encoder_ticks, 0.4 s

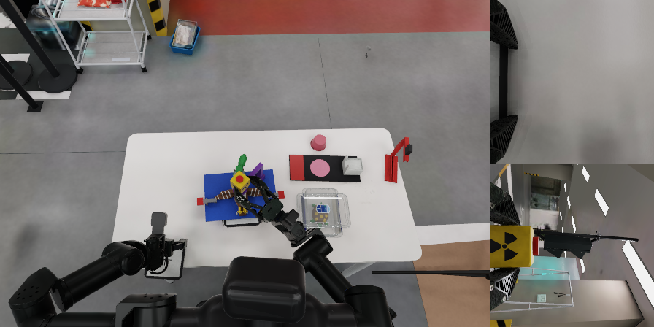R joints -3 -22 34 -100 -18 -24 13, 450 40 260, 63 72 30, 74 -67 5, 48. L joints -21 83 -60 -125 98 21 41, 329 314 -3, 42 -3 -91, -8 -100 0, 81. Camera 1 41 1280, 45 -2 -89, -3 -100 1
2019,1794,2436,908,1844,1777,2197,48,1804,2988,1370,631,3160,2285,2514,81

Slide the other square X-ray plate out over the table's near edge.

2016,1806,2440,949,1848,1748,2207,4,1804,2988,1369,631,3160,2285,2514,80
